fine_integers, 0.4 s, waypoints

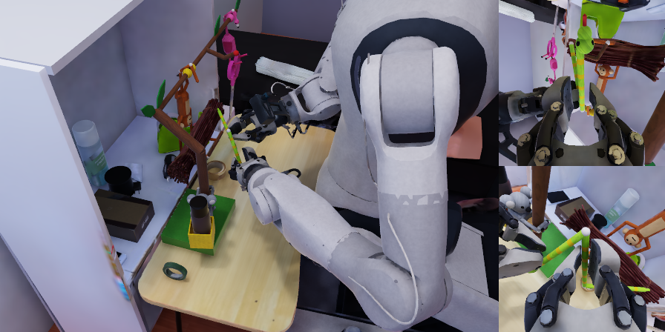R 362 -16 237, 80 53 -28, 60 -68 43, 9. L 325 26 200, 58 -73 -37, 73 66 -16, 21. Camera 53 802 957, 22 -69 -69, -95 -30 0
36179,-1611,23674,-21212,-12285,-18403,862,32495,2586,20044,7119,18831,-7039,2119

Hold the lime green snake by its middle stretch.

36185,-1605,23696,-21203,-12273,-18433,0,29143,7148,21671,7505,18925,-6626,6150
